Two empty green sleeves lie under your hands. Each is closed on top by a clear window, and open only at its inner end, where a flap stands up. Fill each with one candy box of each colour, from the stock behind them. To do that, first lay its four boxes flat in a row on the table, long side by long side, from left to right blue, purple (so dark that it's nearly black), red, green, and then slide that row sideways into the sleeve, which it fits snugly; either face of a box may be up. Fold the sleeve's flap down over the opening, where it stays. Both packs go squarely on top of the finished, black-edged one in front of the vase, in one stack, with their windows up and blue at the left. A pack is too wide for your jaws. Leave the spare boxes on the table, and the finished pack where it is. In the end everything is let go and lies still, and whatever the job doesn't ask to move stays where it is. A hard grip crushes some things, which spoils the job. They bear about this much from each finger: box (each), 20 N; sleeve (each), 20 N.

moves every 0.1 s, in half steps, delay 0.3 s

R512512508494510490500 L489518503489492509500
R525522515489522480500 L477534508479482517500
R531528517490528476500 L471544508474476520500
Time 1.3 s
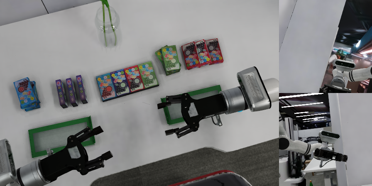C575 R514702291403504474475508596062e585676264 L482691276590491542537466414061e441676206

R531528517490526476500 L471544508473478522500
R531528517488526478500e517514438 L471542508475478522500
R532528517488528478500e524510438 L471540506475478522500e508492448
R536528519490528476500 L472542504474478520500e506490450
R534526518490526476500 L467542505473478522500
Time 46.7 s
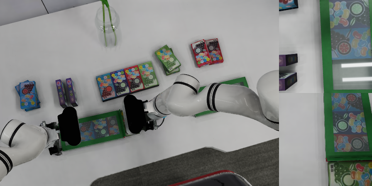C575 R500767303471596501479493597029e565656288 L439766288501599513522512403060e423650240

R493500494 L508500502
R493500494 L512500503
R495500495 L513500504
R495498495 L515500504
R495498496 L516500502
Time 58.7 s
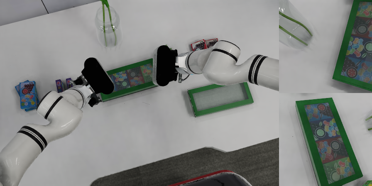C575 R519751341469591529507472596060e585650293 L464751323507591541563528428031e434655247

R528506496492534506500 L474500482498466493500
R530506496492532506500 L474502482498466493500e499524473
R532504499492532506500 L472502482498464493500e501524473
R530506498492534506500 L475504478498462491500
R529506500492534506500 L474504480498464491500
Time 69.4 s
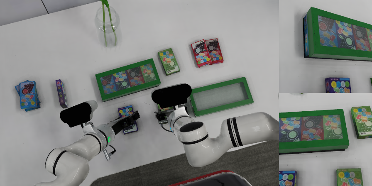C575 R525757312494591542597495525051e579662285 L491757304538579548583448520060e437673220

R547496561507500490500 L473482499498500506500
R547496561507500490500 L454486502497502512500
R548496559505500489500 L447486504498502516500
R548496557505500489500e512498501 L441490504498502514500
R544496556505500489500e511500499 L430496505498504514500
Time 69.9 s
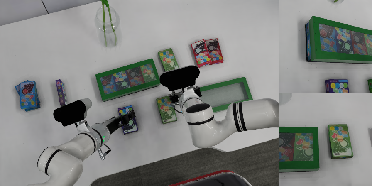C575 R535756324502589545596485526051e580658288 L488752303536580547584450520060e434671219

R547500553505502489500 L421498507496502513500
R531498536504502493500 L453498505498500508500
R523496529504500493500 L453498503498500508500e489492501
R522498531505498491500 L439498503497502512500e487488503
R529498537505500489500 L420500504496500513500
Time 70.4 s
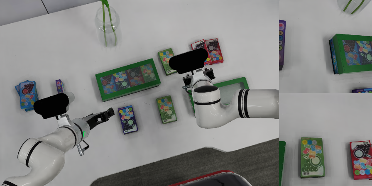C575 R547755338511586549593474525051e582657289 L471751305527585545590462519060e427665222

R515500521502500494500 L451500503497500510500
R504500507 L453498503498500508500
L441498504499502512500
L421498507498500514500
L453498505498502508500
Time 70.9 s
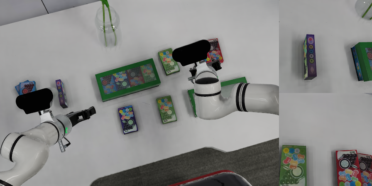C575 R551755344516585551592468525051e581656290 L458750306521588543594470517060e424662223

L451498505498500508500
L440498506499502512500
L421498507498500516500
L453498505498500508500
L453498505498500508500e499496504
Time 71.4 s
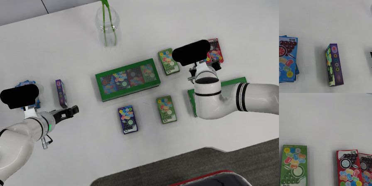C575 R551755344516584551592468524051e581656290 L442750307512591541597480516060e421658225

L444498507499500510500e498496506
L443498505499500510500
L455496506498502508500
L472496504
L478496504501500504500
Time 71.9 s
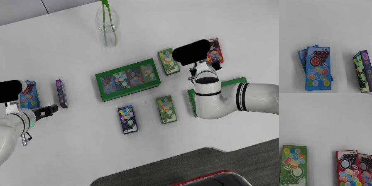C575 R551755344516584551592468525051e581656290 L428750308504592539598490514060e420656226

L476500504500500506500
L472500503500500508500
L478498504498500506500
L481498503498500506500
L485496502
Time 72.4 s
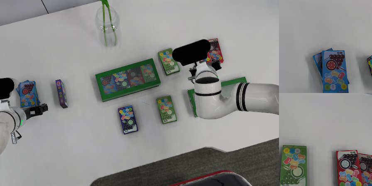C575 R551755344516584551592468525051e581656290 L422750308501592538599494513060e419655228

L487498501
L485498502501500504500
L484498504
L489498503
L491498502
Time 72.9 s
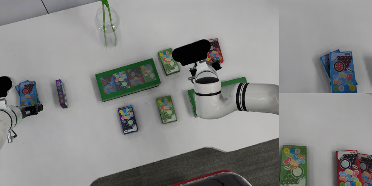C575 R551755344516584551592468525051e581656290 L418750309497593538599498513060e419654229

L496498501
L498498501
L497498503
L498498501
hold
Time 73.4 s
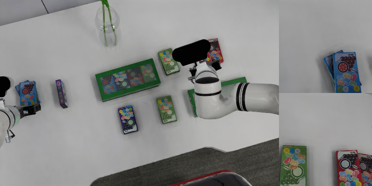C575 R551755344516584551592468525051e581656290 L417750309497593538599499512060e419654229

hold
hold
hold
R496510520 L497502518499500502500
R493520540 L495506534
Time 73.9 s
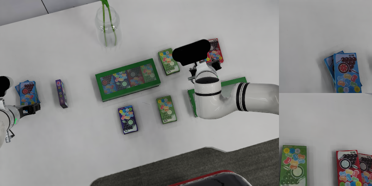C575 R551755344516584551592468525051e580656290 L417750309496592538599499513060e419653230

R492524537 L504508545
R490524526 L507512541
R493524519 L508516531
R494522515 L509518521
R493520509 L509520511
R493516509 L509522507
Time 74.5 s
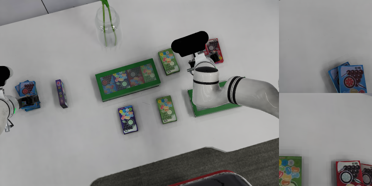C575 R552760353516584552591467524051e574657288 L415753317495593538599500513060e424654238

R497514503 L507520504499500498494
R498510499 L507518504499500498494
R494506498499498502495 L509512505501500498490
R494502498499498502495 L508510502501500498493
R499502498500500500489 L504506501500500500488
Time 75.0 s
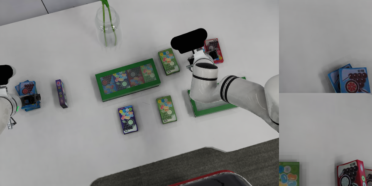C575 R552763356516584552591468524051e569659287 L415757318495593537599500513057e429655242

R503502497500500500491 L506502502500500500489
R501502496500500500494 L506500502500500500492
L504502499500500500494
L502502499500502500494
L502502499500500500494
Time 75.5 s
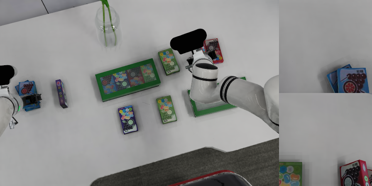C575 R551764355515584552591469525040e569659286 L415758319495593537599500513045e430656243

L502502499501498498504
L502500499
hold
R499482496 L500484500
R500466492 L498468499
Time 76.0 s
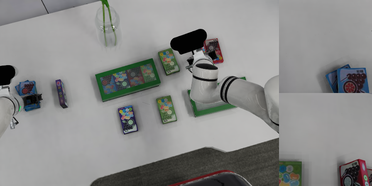C575 R551764355515584552591468525039e571659287 L416759319496593538599500513045e430656242

R494448486499500504500 L517466490
R488440478499502510500 L541474478499496502500
R470456467499500512500 L556490472
R466474459498500508500 L553496473499500504500
R453484447498500508500 L558498473
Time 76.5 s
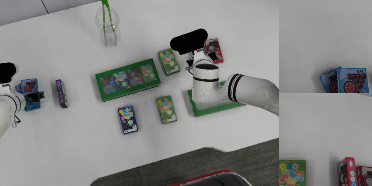C575 R549757351513585551592471525039e576656290 L421753318496592538599498515045e426655239

R467490468 L536498483
R466498465498500506500e499516489 L538502484499498502500
R461498456498502508500e496522484 L550500479e518526488
R445502439495498511500 L574502475498500499500
R465502463498498508500 L540502484
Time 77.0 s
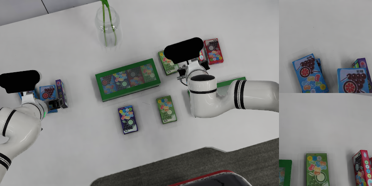C575 R540751342508586550594478524039e580655291 L434752313493592537598500518045e425657234

R468500466498500506500 L539500486
R461500454498502506500 L553498482502498501500
R445502439497498510500 L573502477500498500500
R463500461498498506500 L542502483
R467502462498500506500 L542500485
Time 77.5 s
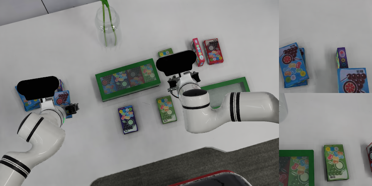C575 R530751330502588548596485524039e578659288 L449752308494593537598499519045e429662233

R459500455498500508500 L552500484502498501500
R445502439495498509500e471504494 L573502477
R465502461498498506500e476492504 L542500485
R464504465498498506500 L539506486500498500500
R461508462498500508500 L544512483
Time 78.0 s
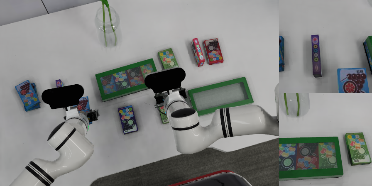C575 R520752318496588546597492524039e573662285 L463752303493593537598499521045e435667232

R458512457498498508500 L557514481
R466510465 L541510487500498500500e515498519
R479508478e479492502 L521506491e501488525
R485512485499500504500e486490506 L511508499
R487514494498498506500 L506514502
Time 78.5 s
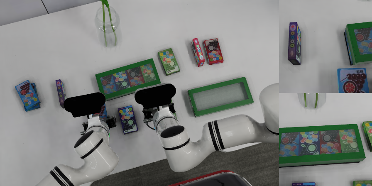C575 R512754309492589545597497524039e568663283 L474755299492593537597499523045e441670233

R491516495 L511516499500498500500
R493514494499500504500 L513512497e502488523
R492512492 L509510498e496482528
R494510492 L503506503
R493510494499500502500 L501506502
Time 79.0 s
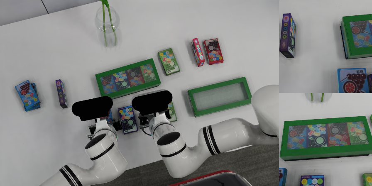C575 R509757307489589545597500525039e566663282 L477758298492593536597499525045e443669236

R493510494e495496503 L504508499
R495510495499500504500e495496503 L508508500e503488519
R493504496 L504504499e499484525
L498498506
L496498505
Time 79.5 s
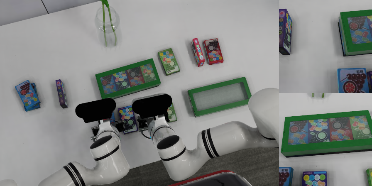C575 R508760305487589544597502524039e565663281 L478761297492593536597499524045e443668239

hold
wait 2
R499484502 L501510498
R499468502 L501520498
R521466522 L501524496
R542472543499500498500 L502520499
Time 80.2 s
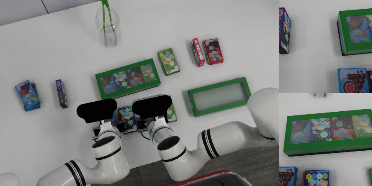C575 R508760305486589544597503525039e565663282 L478761298492593537597499524045e443666241

R558482558 L502514499e506490516
R556488558497502497500 L502508499e502486521
R557492556 L499504504
R535494537e543500502 L497502503
R536496535498500499500e545504496 L500500500500498500514
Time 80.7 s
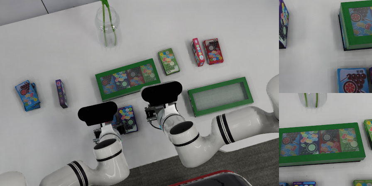C575 R515754312487590543597502526039e573658288 L478765297492593536597499524045e444666242

R544500535 L502500501500498500507
R560496554
R538496536 Le499492510
R536496535498502499500 L500498500e499490512
R542498541
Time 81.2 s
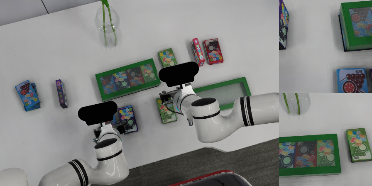C575 R526752322487590541596501527039e584655290 L478766297491593537597499524053e444665243

R560496559499502498500
R537496538
R535494537e522496496 L499492498
R535496539498500499500e524496494 L499486498
R550500543 L498486501
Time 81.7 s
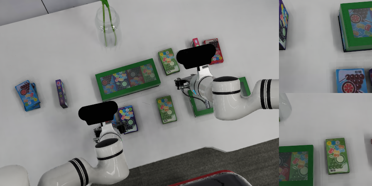C575 R537752332488591539596501527039e592650292 L478766298491593537597499524052e444664245

R536498533 L498488501
R519496520 L499492502
R518498518498502499500 L500492500
R516498517 L500488500
R517496521 L499488502
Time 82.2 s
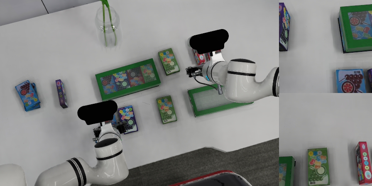C575 R545751340489592539596500527039e597648292 L478763297491593537597500524052e443663245

R512496516 L498490501
R509496513498500499500 L500490500
R507496512 L500492500
R504496514 L499492502
R506498510 L498494501
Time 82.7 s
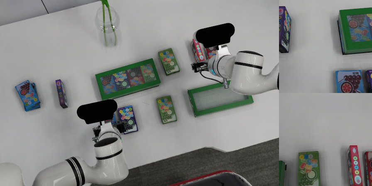C575 R549751344490592537596500527039e598646293 L478760297491593537597500524052e442662246

R507496510 L499494502
R506498508 L500496500
R504498507
hold
hold
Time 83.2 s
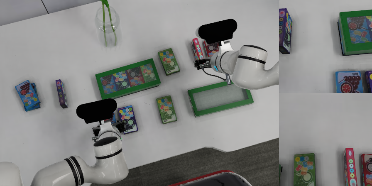C575 R551751346490592537596500527039e598645293 L478759297491593537597500524052e442662246

hold
hold
hold
hold
hold
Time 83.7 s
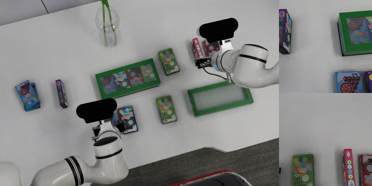C575 R551751346490592537596500527039e597645293 L478759298491593537597499524052e442662246

R492502523
R486504544
R479508546
R478514535
R484520520
R486520513
R491522504
R492524500
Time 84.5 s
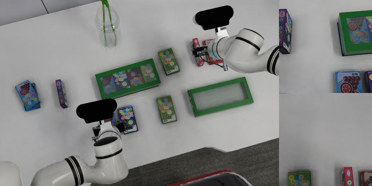C575 R549753356490592537596499527039e590647294 L478759298491593537597499524052e442662246

R493524496498500499494
R493520496498500499494
R491514495499500502488
R495512495499500502488
R499508496500500500488
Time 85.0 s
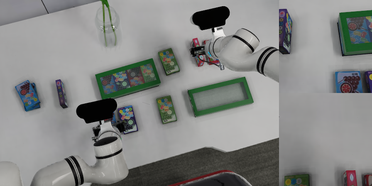C575 R548758358491593537596499527034e584650293 L478759298491593537597499524052e442662246

R499506496500502500488
R499504496500500500488
R497504495498498499492
R499502496498498499495
R500504494498500499495
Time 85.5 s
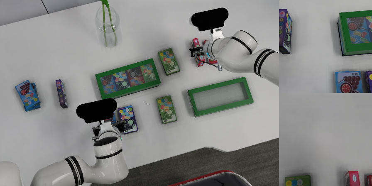C575 R548759358490592537597500526016e583652293 L478759298491593537597499524052e442662246

R500504494500500500495
R501502496500500500504
R501502496
R501486496
R501470496
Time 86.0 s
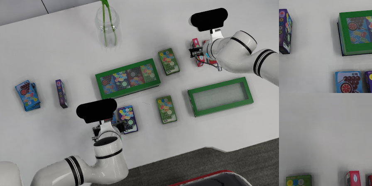C575 R547759358490592537596500526015e583651293 L478759298491593537597499524052e442662246

R492450492500498508500
R484440483498500516500
R476454468498502516500
R468470460498502514500e541504489
R456482448499498512500e530516482
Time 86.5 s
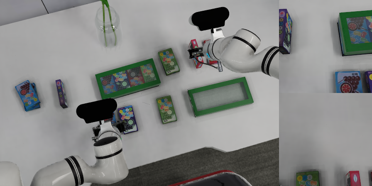C575 R544752353484592534596507527015e590648294 L478759298491593537597499524052e442662246

R478492469498500508500
R474496468498498508500
R463494461499502512500
R451496445498500514500
R470498467500498508500
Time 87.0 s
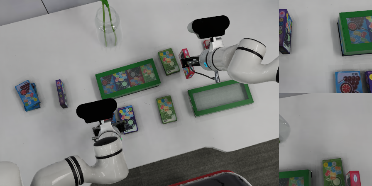C575 R536748343475591532595517525015e598648292 L478759298491593537597499524052e442662246

R468498466500498508500
R460496458499500512500
R446498441496500515500
R468498466499500510500e505530476
R467498464499500510500e504534472
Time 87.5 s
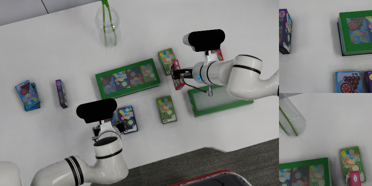C575 R527747332467589530593526525015e600652288 L478759298491593537597499524052e442662246

R461500454497502512500
R447500439496500513500
R466498465499500510500
R467502464499498510500
R465506463499500510500
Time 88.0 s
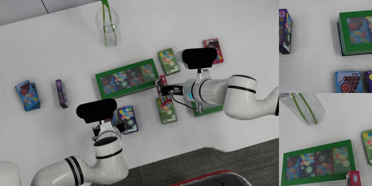C575 R518748321459587529591535523015e600659283 L478759298491593537597499524052e442662246

R457506455497500512500
R465504463497500512500e493530465
R477500477500500508500e497522472
R483506485498502508500
R484512489500500508500
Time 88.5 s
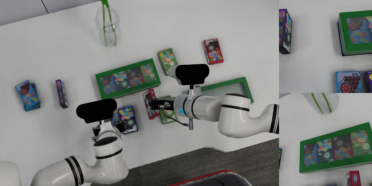C575 R510749311452584526587543523015e599665276 L478759298491593537597499524052e442662246

R490516491498500508500
R492512492
R491506495501500504500
R491506495501500504500
R493506496501500504500
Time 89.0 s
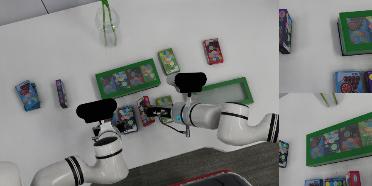C575 R507752308448581525585548521015e599668272 L478759298491593537597499524052e442662246

R493506496501500504500
R493506494498500506500
R495504496
Re500506492
Re500506492
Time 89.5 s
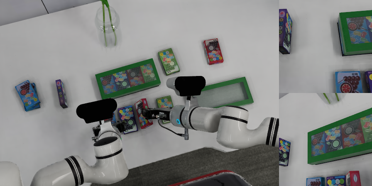C575 R505754306445580525584551521015e599670271 L478759298491593537597499524052e442662246

hold
hold
R499498504
R499498504
hold
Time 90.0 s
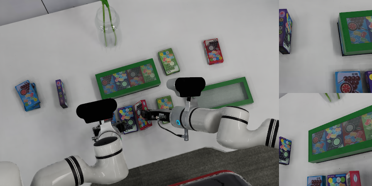C575 R505755306444579524583552521015e599670270 L478759298491593537597499524052e441661246

hold
R498508506 L498496499499516502494
R500520508 L498494499499532504494
R499524502 L493494502499538502488
R497520497 L491494504498538501488
R495514496 L487494503499536504488e468486489
R495510496 L491496504499536502490e471490486
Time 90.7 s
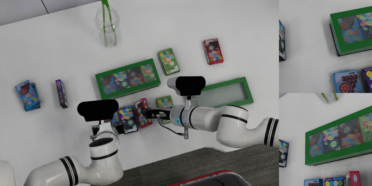C575 R506757308445579525583551521015e598670270 L478758297496593537600501509046e438659246

R497504497500500500516 L490500499498536501494
R497502495500500500516 L485500500499536502500
R499502496500500500540 L485498502499536502500e477482493
R499500498500500500533 L485498502499536504500e479486492
R501500498500500500522 L485500502498534501500
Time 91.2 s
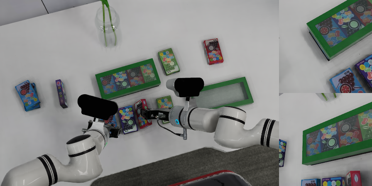C575 R505760308444579525583551521027e596671270 L476757297507593535595504470030e431653246

R499500498500500500506 L485500502498536501500
R502498499 L484498506499536502500e487482501
R504496499 L486500504499536502500e491492495
R512492503 L486504498498532501500
R517488505 L487502501498532501500
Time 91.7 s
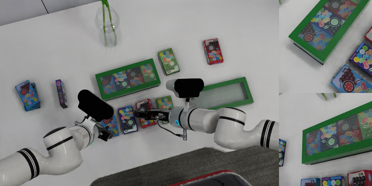C575 R505760307444579526583551521060e597671269 L472757297515594530580506441030e427647247

R517476505 L491500504499534502500
R515466506 L491502504499534502500e500512492
R525476507504486493500 L493504502498534501500e504526487
R541490509508472486500 L498510493496532501500
R557494520511468484500 L502512492496534501500
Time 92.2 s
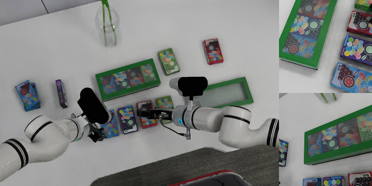C575 R507754308444579525583552521060e601668272 L469758298522595523551509415030e426645248

R563492526511468484500e525438551 L503510497498536501500
R573496529511468484500e523436544 L507504498498520501500
R574498525509470484500 L507502498
R577498530511472484500 L504500499
R574494533511470484500
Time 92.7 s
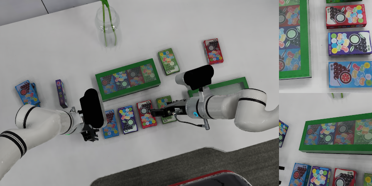C575 R518753309448584517579540546060e605657281 L467760297525596514526507404030e428648248

R576496532511470484500
R572494533510472486500e524480496
R573498527508472486500e530498483
R581506515507474483500
R581504517507472483500
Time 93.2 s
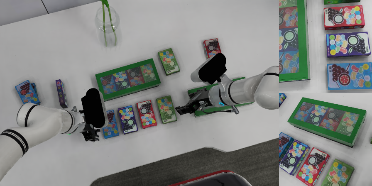C575 R536753314456589510565525572060e608642290 L468760297525596513525507403030e429648248

R577500522509470484500
R578500520509472484500
R576500517509470484500
R576500519509470484500
R577500522509470484500
